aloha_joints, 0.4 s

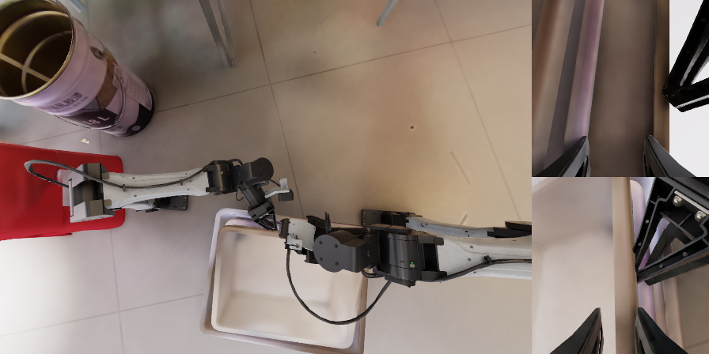R joints 94 82 74 -38 -7 16, -52 -53 235, -18 68 -72, 96 -4 -28, 26. L joints -75 105 69 -4 65 -48, -31 -7 190, -79 -55 -27, -26 -9 96, 39. Camera 55 -1 715, 11 5 -99, 8 -100 -4
[-1.301, 1.830, 1.206, -0.079, 1.135, -0.843, 0.40, 1.642, 1.429, 1.290, -0.665, -0.126, 0.279, 0.27]

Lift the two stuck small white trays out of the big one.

[-1.301, 1.832, 1.207, -0.078, 1.137, -0.844, 0.51, 1.617, 1.513, 1.298, -0.686, -0.214, 0.277, 0.26]
